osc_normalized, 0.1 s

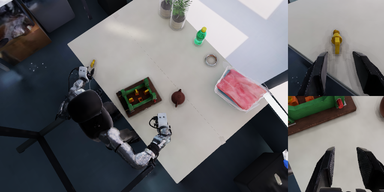R 277 -205 101, 32 56 -76, 86 -51 -1, 33. L 134 355 28, 75 54 -39, 59 -80 2, 38. Camera 107 -282 1257, 15 21 -97, 79 -61 -1

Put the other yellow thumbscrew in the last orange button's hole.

[0.000, 0.000, 0.000, 0.000, 0.000, 0.000, 0.20, 0.010, 0.009, -0.006, 0.000, 0.000, 0.000, 0.05]
